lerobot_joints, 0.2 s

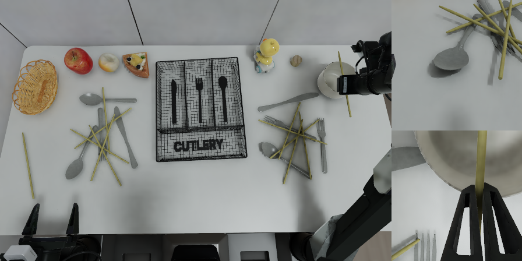R joints -14 124 -114 56 1 -14, 446 -443 90, 38 -9 -92, 0 -100 9, 4. L joints -2 2 -2 4 2 -4, 129 336 96, 99 -1 -11, 0 -100 8, 92. Camera 147 1 699, 27 -1 -96, -2 -100 1
{"right_j1.pos": -13.6, "right_j2.pos": 123.7, "right_j3.pos": -114.1, "right_j4.pos": 55.8, "right_j5.pos": 1.1, "right_j6.pos": -14.3, "right_grip.pos": 4, "left_j1.pos": -1.8, "left_j2.pos": 2.2, "left_j3.pos": -1.7, "left_j4.pos": 3.8, "left_j5.pos": 1.5, "left_j6.pos": -4.3, "left_grip.pos": 100}

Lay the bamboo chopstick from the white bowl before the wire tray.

{"right_j1.pos": -11.3, "right_j2.pos": 115.5, "right_j3.pos": -102.3, "right_j4.pos": 50.5, "right_j5.pos": 0.6, "right_j6.pos": -19.9, "right_grip.pos": 0, "left_j1.pos": -1.8, "left_j2.pos": 2.2, "left_j3.pos": -1.7, "left_j4.pos": 3.8, "left_j5.pos": 1.5, "left_j6.pos": -4.3, "left_grip.pos": 100}
